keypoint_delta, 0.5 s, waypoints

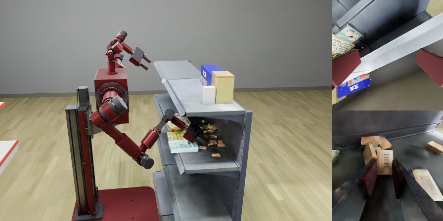R 250 804 1631, 83 52 -23, -27 0 -96, 22. L -143 447 2266, 76 64 12, 17 -37 92, 92. Camera 818, 0 34 94, 100 0 0

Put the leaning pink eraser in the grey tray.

R462430505498501489504501511 L501498502499500500499500500
